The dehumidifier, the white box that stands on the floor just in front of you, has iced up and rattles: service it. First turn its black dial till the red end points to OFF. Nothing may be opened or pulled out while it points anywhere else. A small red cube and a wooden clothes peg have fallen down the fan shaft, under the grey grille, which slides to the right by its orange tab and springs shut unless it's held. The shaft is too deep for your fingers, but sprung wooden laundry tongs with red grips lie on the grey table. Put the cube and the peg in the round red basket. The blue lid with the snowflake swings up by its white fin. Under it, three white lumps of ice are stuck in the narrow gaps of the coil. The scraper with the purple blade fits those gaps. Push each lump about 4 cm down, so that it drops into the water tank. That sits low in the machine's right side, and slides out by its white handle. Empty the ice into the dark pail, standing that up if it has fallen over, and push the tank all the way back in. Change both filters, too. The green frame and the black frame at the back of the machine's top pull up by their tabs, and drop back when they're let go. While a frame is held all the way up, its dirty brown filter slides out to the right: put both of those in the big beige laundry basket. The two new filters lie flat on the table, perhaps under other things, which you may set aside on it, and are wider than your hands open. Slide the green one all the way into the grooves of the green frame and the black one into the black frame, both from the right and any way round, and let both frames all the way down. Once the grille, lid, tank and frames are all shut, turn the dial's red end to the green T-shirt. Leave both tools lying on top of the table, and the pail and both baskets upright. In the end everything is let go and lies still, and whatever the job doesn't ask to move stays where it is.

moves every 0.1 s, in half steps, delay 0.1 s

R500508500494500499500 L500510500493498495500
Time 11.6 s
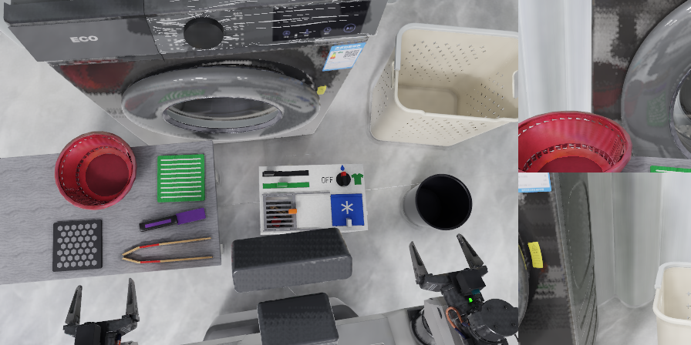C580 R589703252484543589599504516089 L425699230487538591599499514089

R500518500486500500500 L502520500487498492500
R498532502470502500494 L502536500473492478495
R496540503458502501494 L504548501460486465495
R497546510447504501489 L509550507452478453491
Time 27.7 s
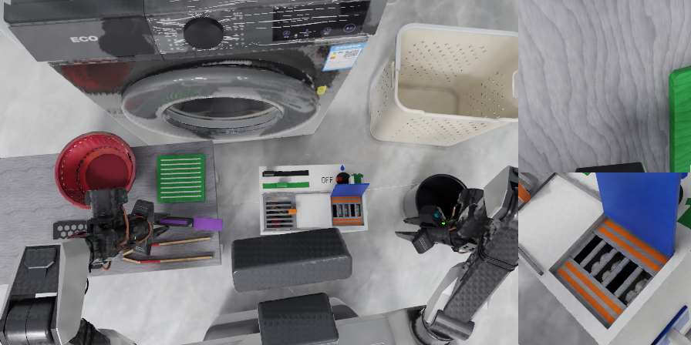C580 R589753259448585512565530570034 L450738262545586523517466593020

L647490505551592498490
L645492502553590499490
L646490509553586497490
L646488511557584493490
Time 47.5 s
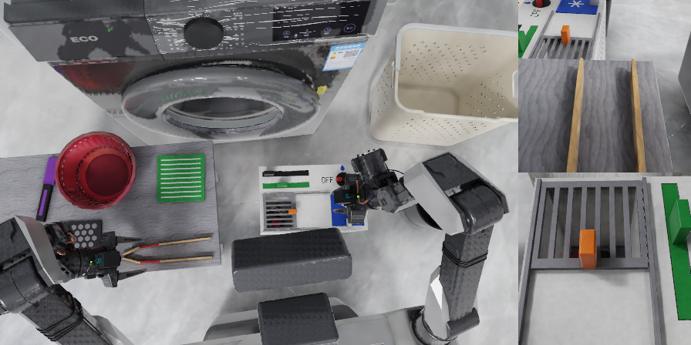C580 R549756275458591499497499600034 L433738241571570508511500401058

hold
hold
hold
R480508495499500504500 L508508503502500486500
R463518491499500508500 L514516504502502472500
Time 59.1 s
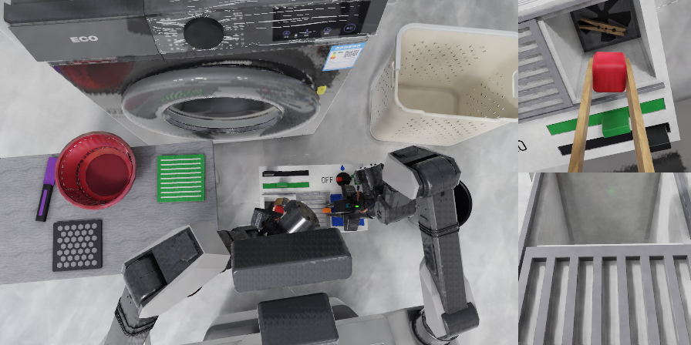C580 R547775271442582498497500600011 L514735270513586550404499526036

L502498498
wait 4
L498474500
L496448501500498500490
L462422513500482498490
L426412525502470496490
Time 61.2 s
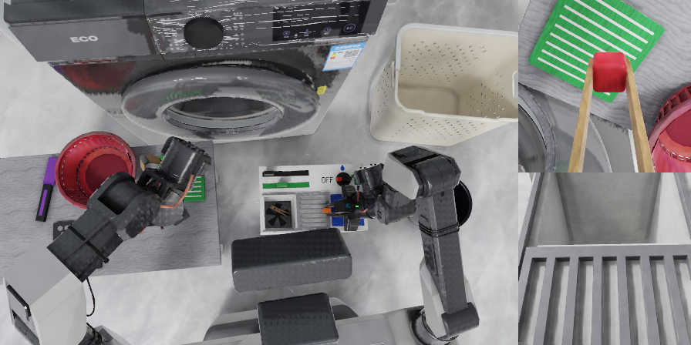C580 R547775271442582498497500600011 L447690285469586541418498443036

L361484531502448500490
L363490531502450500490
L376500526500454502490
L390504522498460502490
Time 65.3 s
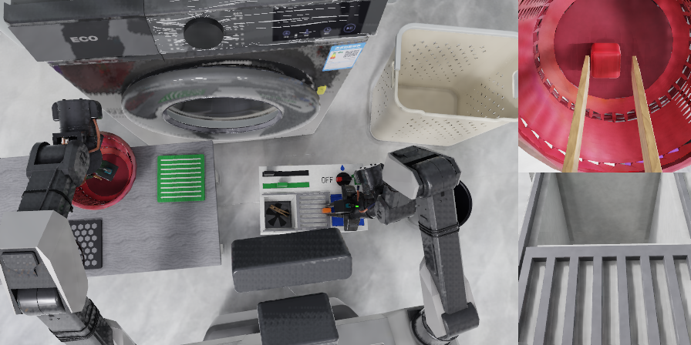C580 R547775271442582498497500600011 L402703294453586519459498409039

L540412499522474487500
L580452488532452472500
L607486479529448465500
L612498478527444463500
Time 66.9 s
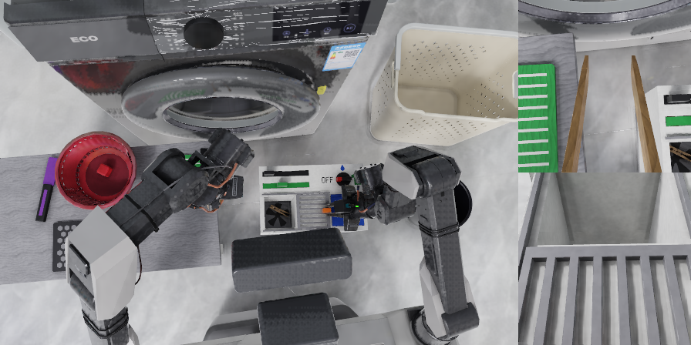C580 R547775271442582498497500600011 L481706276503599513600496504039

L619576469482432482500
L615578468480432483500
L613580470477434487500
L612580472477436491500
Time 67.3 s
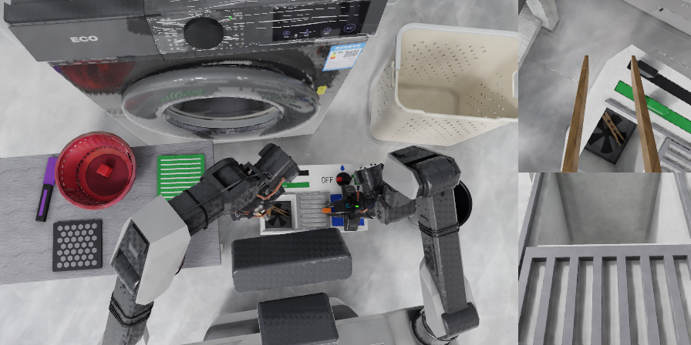C580 R547775271442582498497500600011 L503720270512599503582489557039

L602576475479444493500
L590568475480452495500
L567552482486464498500
L552536488490474499500
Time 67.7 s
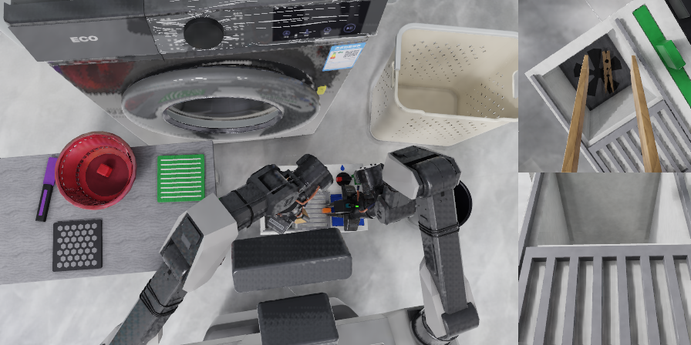C580 R547775271442582498497500600011 L521733266517598494553496584039

L529516494496486498500
L512504500
L504496501
L504494502
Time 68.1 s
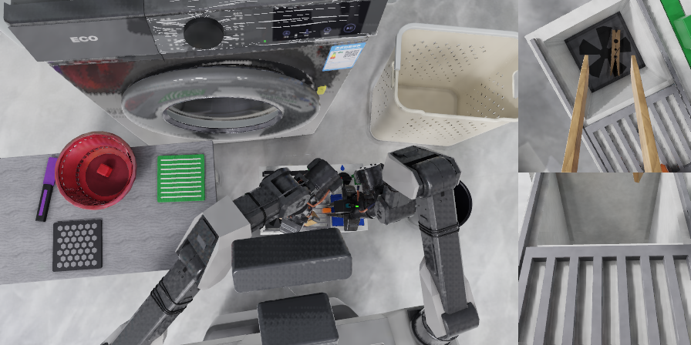C580 R547775271442582498497500600011 L527738264518598492544499590039

L504494502
L504494502
L502496500
hold
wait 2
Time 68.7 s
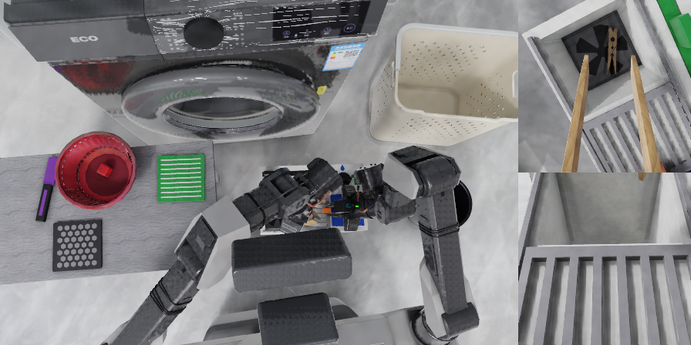C580 R547775271442582498497500600011 L527738264519598493543498590039

hold
L489502505495502491500
L477504509490502483500
L447508523483500472500
L429510533479498461500
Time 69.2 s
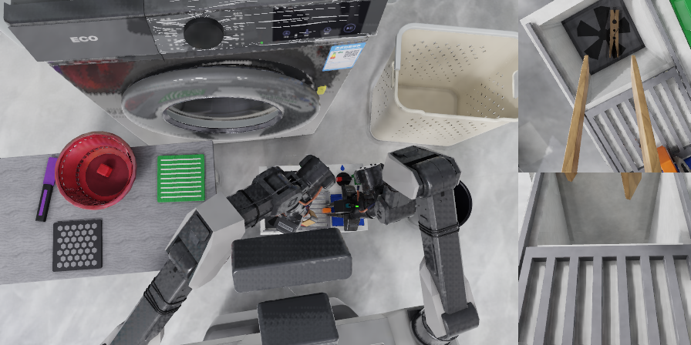C580 R547775271442582498497500600011 L526738264529595486546499589039

L431530534481496471500
L448548528488496482500
L478570513493500491500
L489588509
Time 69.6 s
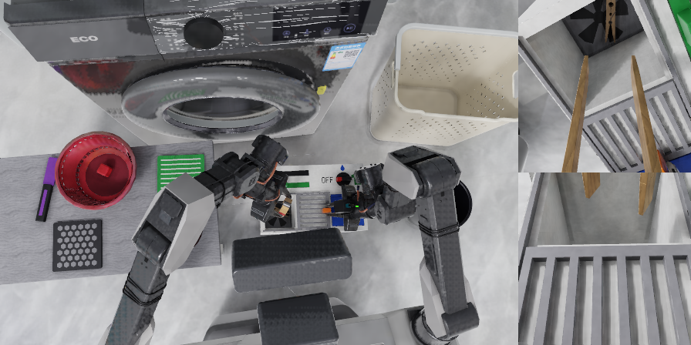C580 R547775271442582498497500600011 L516743270548585478545498589039

L497588506
L497580508
L499564510
L498552512
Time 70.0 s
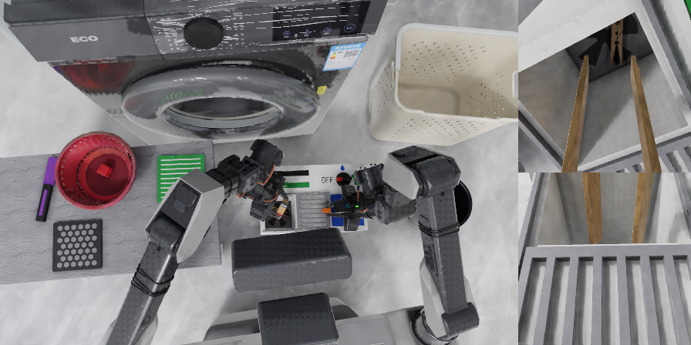C580 R547775271442582498497500600011 L516759271547585476546500589039

L497544506
L498540504
L496536501
L496538501
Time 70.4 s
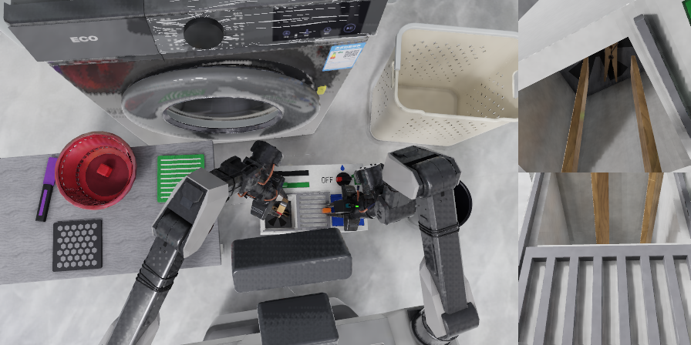C580 R547775271442582498497500600011 L516766272547585476545500589039

L496538501
L498536502
L498522502500500500473
L498510504500500500473
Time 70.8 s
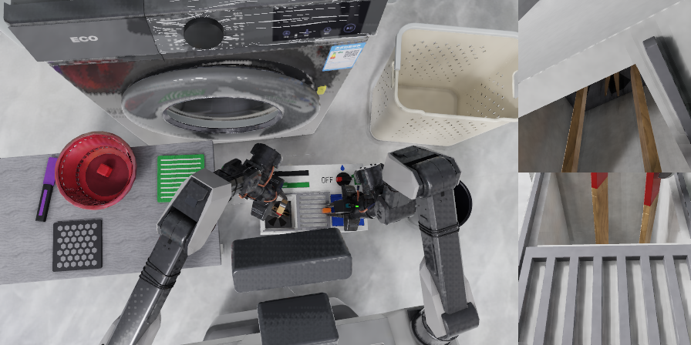C580 R547775271442582498497500600011 L516773272547585476545500589036

L496504503500500500481
L496502503500500500481
L496502501500500500481
L496502501
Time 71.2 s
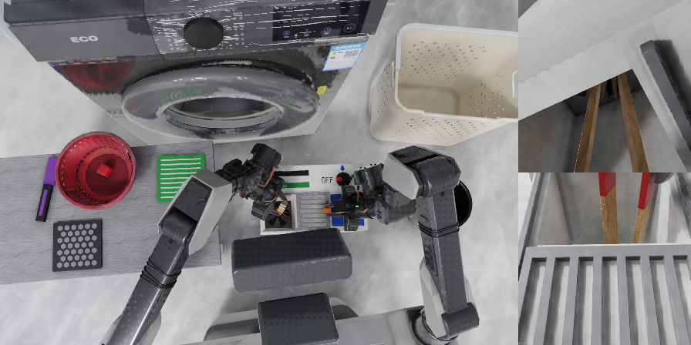C580 R547775271442582498497500600011 L516773272547585476545500589032

L496502501
hold
hold
hold
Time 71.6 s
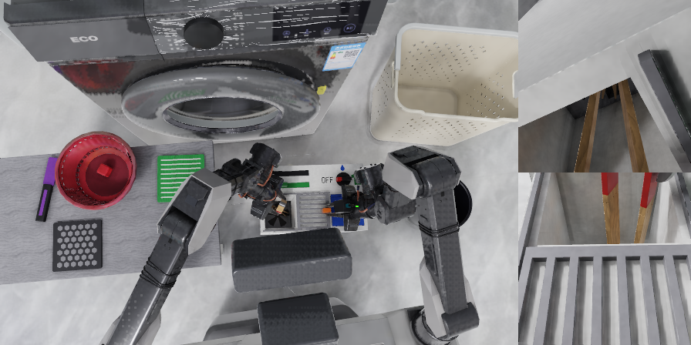C580 R547775271442582498497500600011 L516773272547585476545500589032

hold
L500482500
L500462500
L500432498
L502412496
L503396490
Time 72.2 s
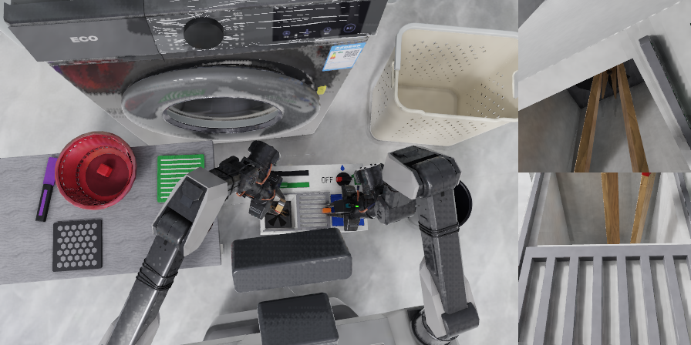C580 R547775271442582498497500600011 L515766272547585476545501589032

L503388490
L501386490
L501386492
L503408494
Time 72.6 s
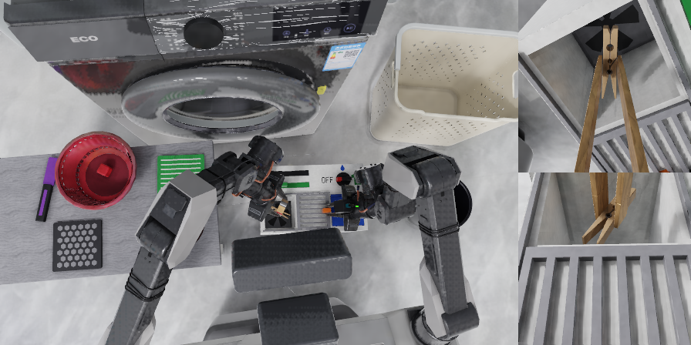C580 R547775271442582498497500600011 L515745269547585475545501589032

L504430499
L502464500
L502488500
hold
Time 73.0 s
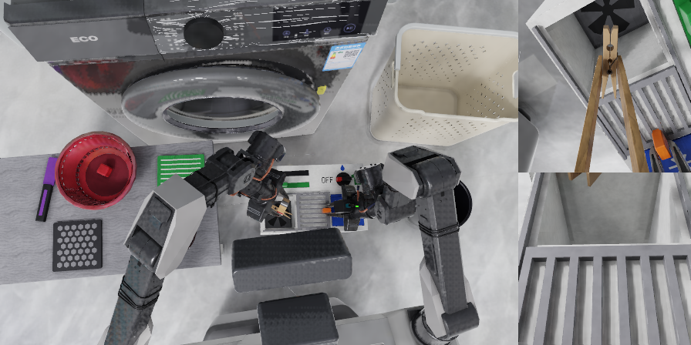C580 R547775271442582498497500600011 L515734269548584476545500589032

hold
hold
hold
hold
hold
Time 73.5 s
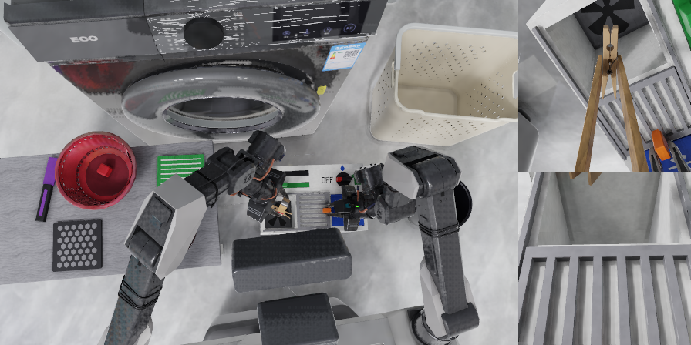C580 R547775271442582498497500600011 L515734269548585476545500589032

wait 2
R478500499 L498474500502502498490
R454500498 L494448501504504499490
R430500497 L456424511529528498490
R416500495 L421412520551552496490
R416500495 L395406521556560501490
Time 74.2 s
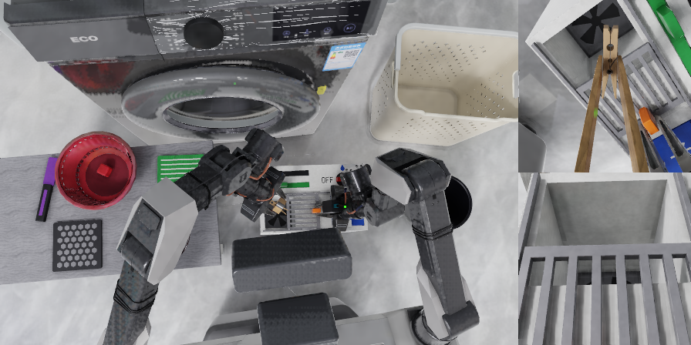C580 R538775271443582499498500600011 L510725269544587480559488580032

R420500496 L386410522556562505490
R438500496 L385416520553566513490
R454500496 L383418519550570517490
R476500497500498502525 L380422521546574520490
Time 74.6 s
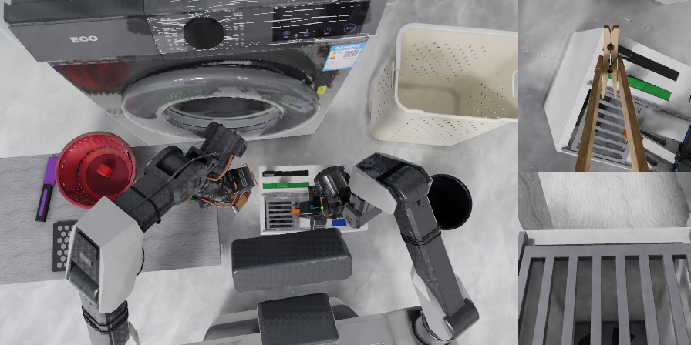C580 R525775270443582499498500600011 L488709273532595497591470530032

R490500497500498502525 L378426523543574526490
R494500497500498502517 L380434523538574531490
R495500495 L378440521532574534490
R508474497 L381450519523574537490
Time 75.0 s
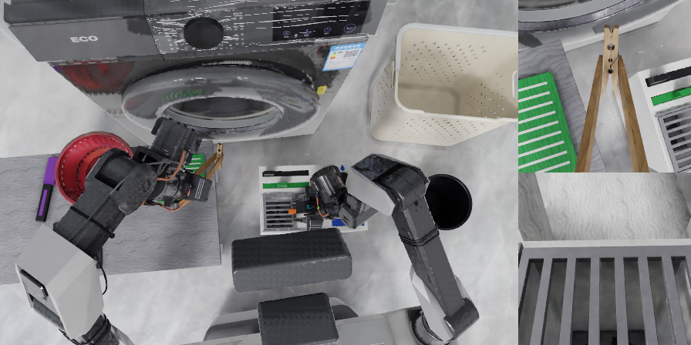C580 R523775271442582499497499600035 L464696277514598511593491466032

R525450497 L381458519519572541490
R530436502 L385468520513570542490
R525436507 L385472518506568545490
R514460504 L385480516500566546490
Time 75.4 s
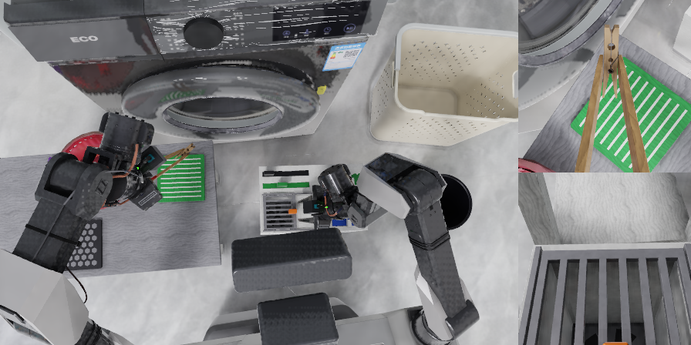C580 R528768270443582498497500600035 L441689281493598521556521420032

R504482502 L387486516496564546490
R498496500 L387490516490562547490
R498498498 L386494512483560550490
L392498512478556548490
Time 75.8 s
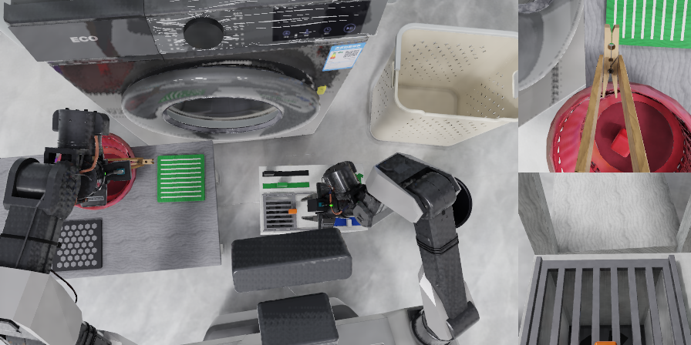C580 R529764271442582499498499600035 L419686284472593525499526403032

R499498496 L400502509474550543490
L420504508480536534490
L439506504485524526490
L467502502490512513490
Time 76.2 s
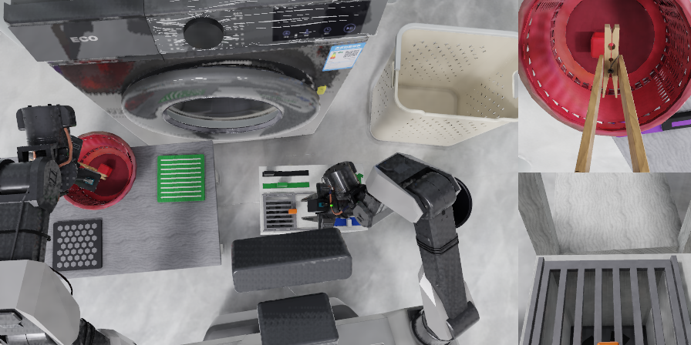C580 R529764271442581499497499600035 L402685287455586524460505408032

L486502498
L494500499
L496500499
hold
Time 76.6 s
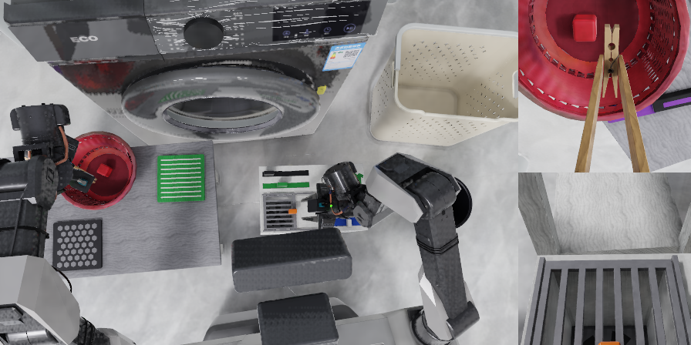C580 R529764271442581499497499600035 L399686287452585523458501409032

hold
R524498501 L498522500
R548498504 L500546498
R590498509 L503574494
R613494512 L505588493
R629498513498506498500 L505584493
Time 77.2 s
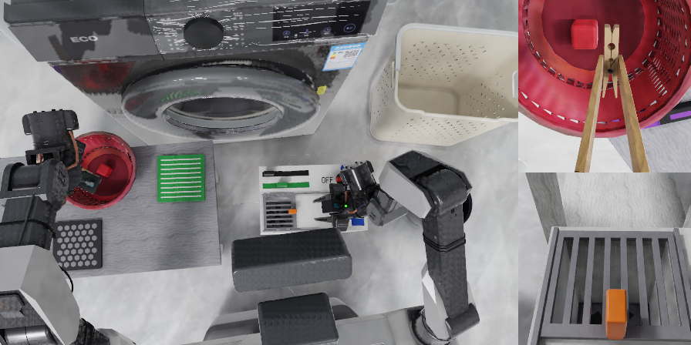C580 R541764270441581497494499600035 L399696288452584524458502409032

R631502513500508498500 L505574493
R633514513498508498500 L505554495
R634524511498506498500 L505540495
R625544512498508498500 L502530498
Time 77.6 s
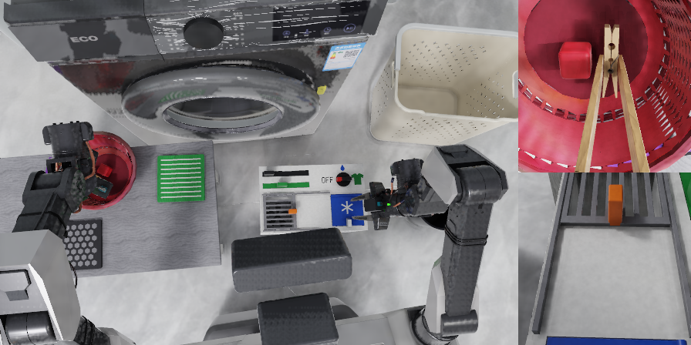C580 R566765272441581498494498600035 L399708287452585523458501409032

R618560507496508498500 L502528498
R603586501494506497505 L502516500500500500514
R589602499496506499505 L502508498500500500505
R567618492494506501500
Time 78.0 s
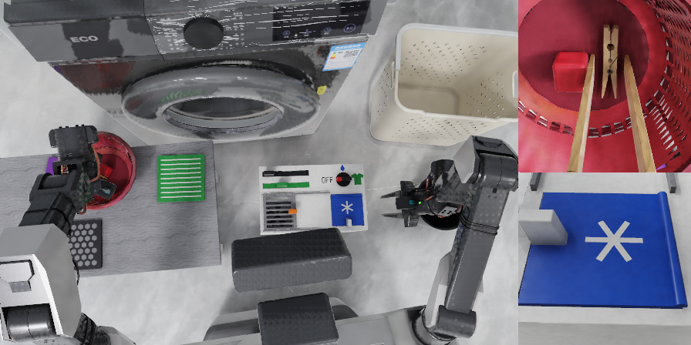C580 R587777274442581499495497600038 L399713287452585523458501409039

R554626489494506501500
R536618486
R524606487 L504502501
R515582490
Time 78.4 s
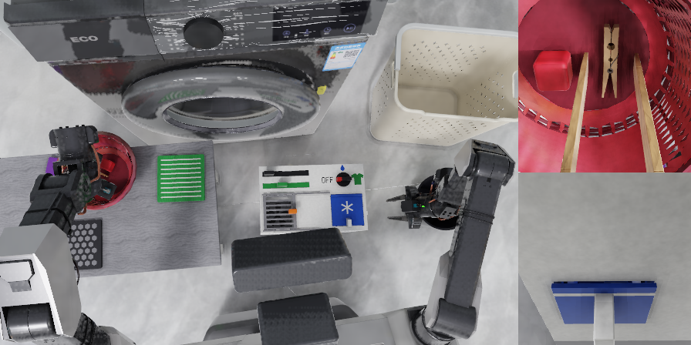C580 R597799273441581499497499600039 L399713287452585523458501409040

R513562492 L502502500500500500507
R507534493 L500484500
R504514499 L502468500
L502444502
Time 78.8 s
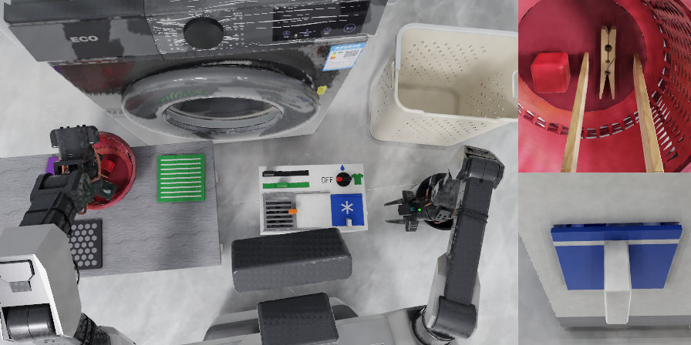C580 R598809272441581498497500600039 L399712286452585522458500409040

R502500502 L499428504
L499412506
L497402506
L497416506
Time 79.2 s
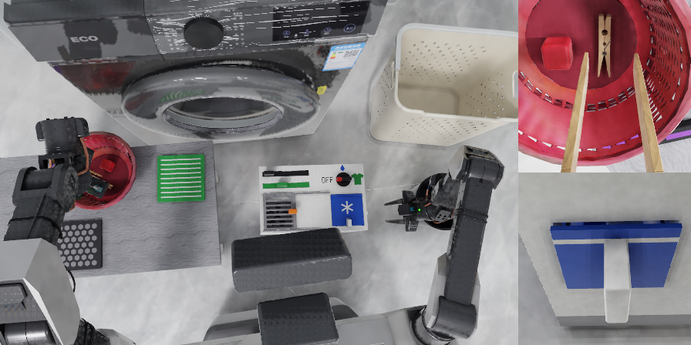C580 R599809272441581498497500600039 L400698286452585522458499409040

L497434506
L498464502
L498486504
hold
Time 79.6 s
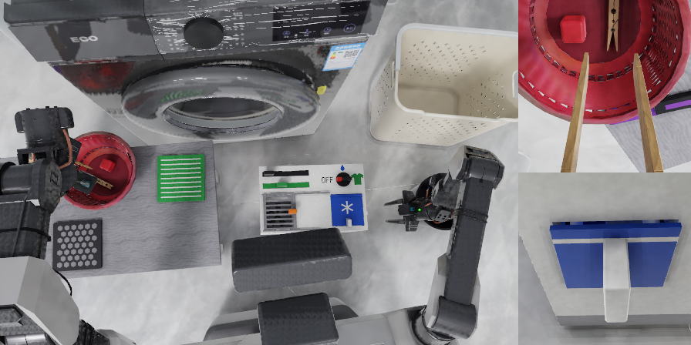C580 R599809272441581498497500600039 L400687287452584524458502409040

hold
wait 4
R484512502 L495482495504494497500
R467522502 L489466493509488491500
R442534499 L465484477528462473500
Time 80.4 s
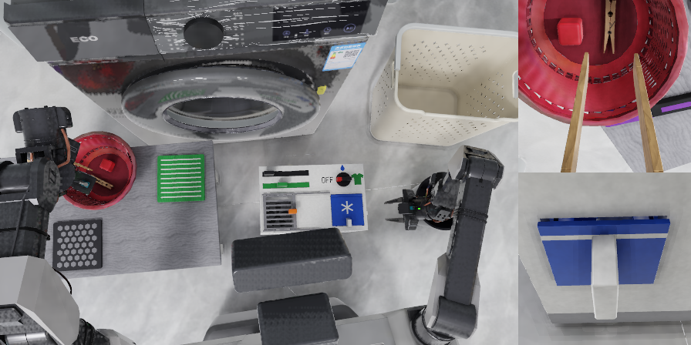C580 R598810274442581500499498600039 L399686286453585523460503408040

R427542491496494501500 L442510462542438459500
R431536489498494502500 L424526444542428457500
R443526491 L423532442544428457500
R457516492 L421540438544426455500
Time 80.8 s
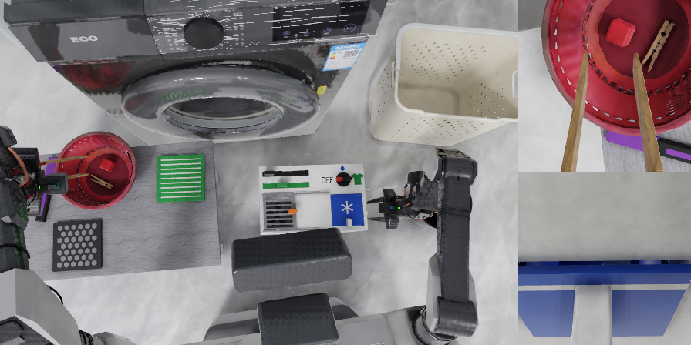C580 R586816274441581499497499600039 L390689280470589533505536407040

R465510489 L422546436545426451500
R479506491498498500461 L416560435547428448500
R489502493498498500461 L412570430547428446500
R497502494498500500476 L414582429543436445500
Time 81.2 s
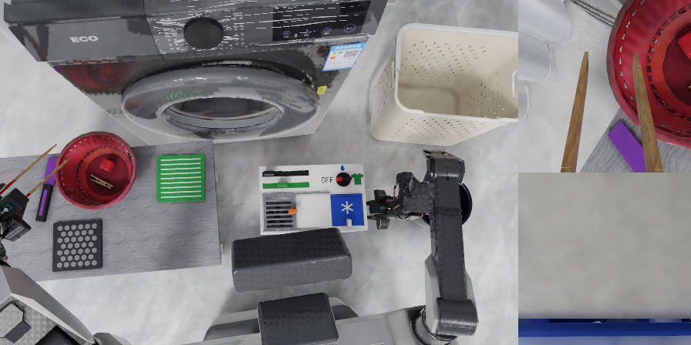C580 R580818273441581499497499600019 L375698271483583554563551441040

R498502500500500500486 L420588431541444447500
R500502500500500498486 L429588439535452450500
R500502500500500498486 L437586442530460453500
L442580448530468457500
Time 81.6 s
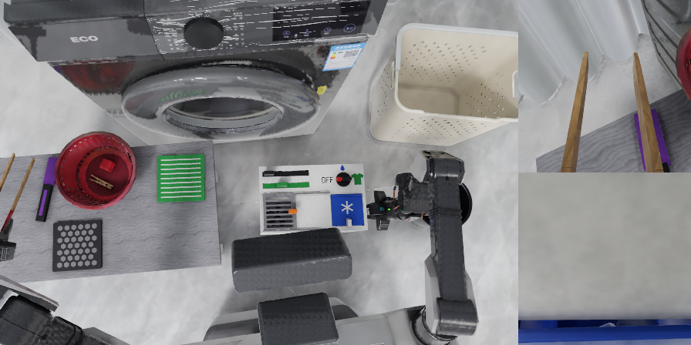C580 R580818273441581498497500600014 L360712260488569572593532484040

L444580450527472459500
R522500501 L453584458523476465500
R546498502 L461586461520480468500
R576498504 L481590475510490481500
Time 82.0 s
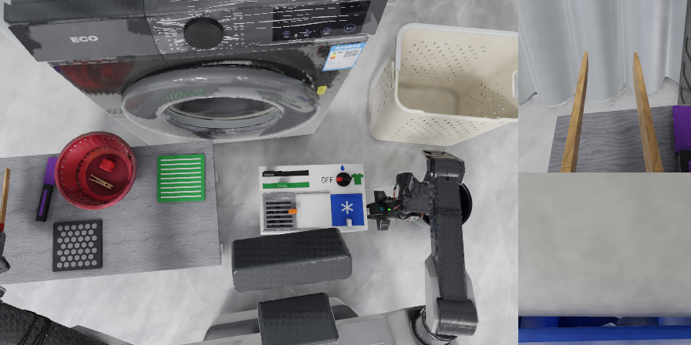C580 R582818273441581498495499600014 L349726253491556583600507506040

R592496504 L494596485501496494500
R604496505 L503578494
R612496506 L506562499
R598464504 L504544499
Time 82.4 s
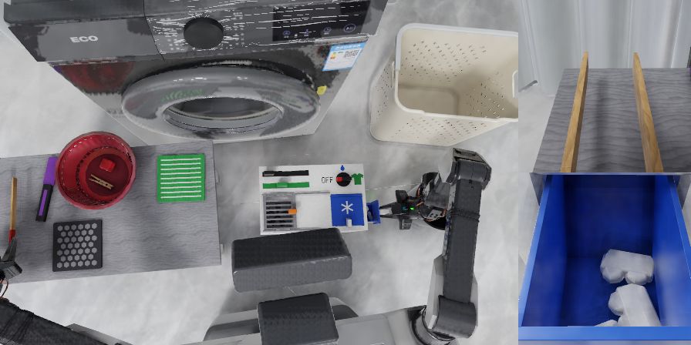C580 R600818273442582497494499600014 L347742250491554584600502509040

R580434504 L504536501
R575402494500504488490 L504520501500500498523
R584388491504502472490 L504508501500500498523
R595384484505504460490 L502502500500500500512
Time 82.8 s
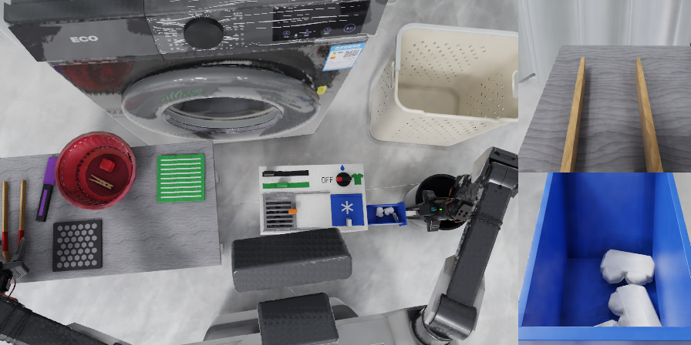C580 R617806271448585496495501600014 L348747250492554584600501509055

R603392485506504452490
R614410507505502446490
R621426530505500442490
R612460557507500444490
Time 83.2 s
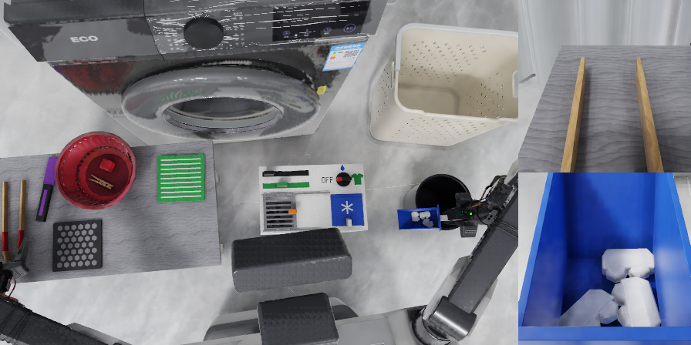C580 R639788268481598497496503600014 L348747250492554584600501509062

R592484568506500450490
R565500561505498464490
R543504546503498478490
R522504519501500490490
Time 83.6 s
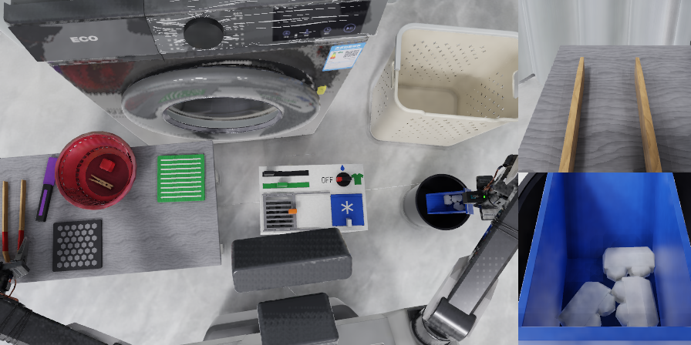C580 R657785280513599501497500600014 L348747250492554584600501509062

R505502505
R498502498
R497500496
R497500496
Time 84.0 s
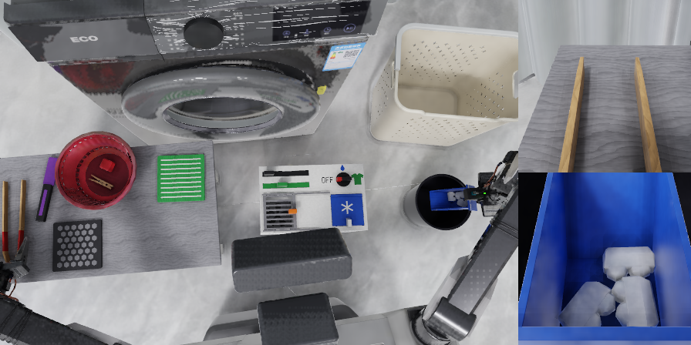C580 R659786282516599501497500600014 L348747250492554584600501509062

hold
hold
hold
R502492500500500484490 L500472502
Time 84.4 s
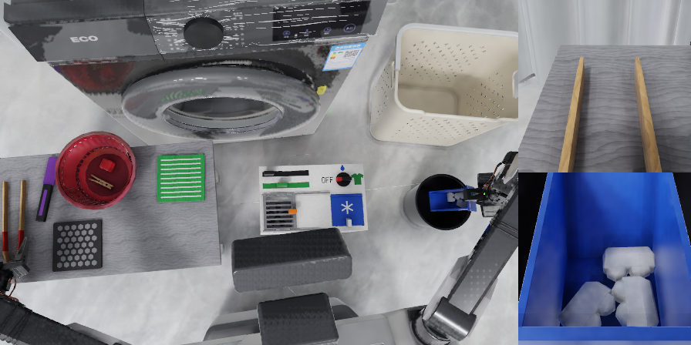C580 R658786281516599501497500600014 L348747250492554584600501509062

R504484501500500468490 L500448500
R493480505501498460490 L529424510499510506500
R493478507504496456490 L560420516497518508500
R487480504502496454490 L600432525495526507500
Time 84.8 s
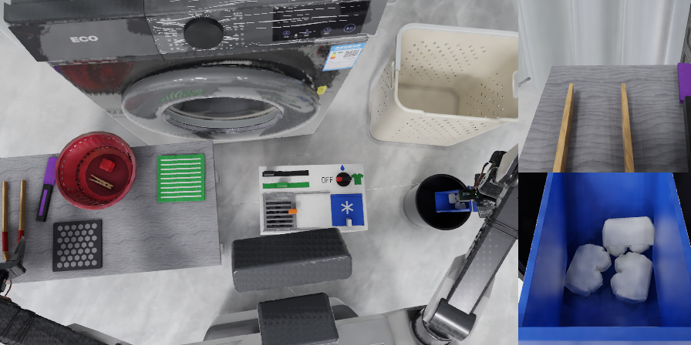C580 R660783281540592500498501600014 L352739251494555583600502506062

R484484500502498454490 L621446532493534507500
R477492503502496454490 L635458533493536505495
R476498499500498454490 L633458535493534507495
R469508494498498455490 L635464533493536507495
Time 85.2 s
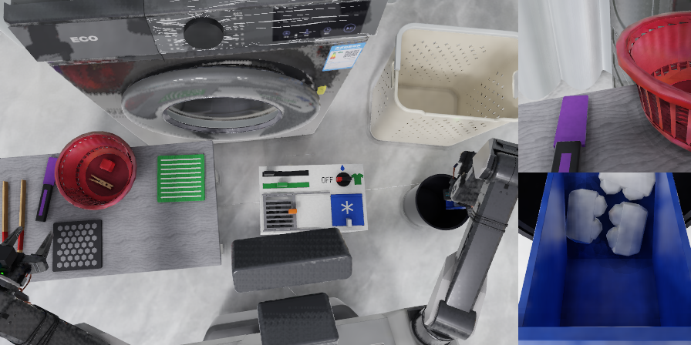C580 R658778282570572502498499600014 L375730256510560580598507483059

R464514495498498455490 L635468533493538507500
R460518495498498455490 L637476534493538507500
R458522497498496455490 L639480534493538507500
R464520497499496464490 L637486532495538507495
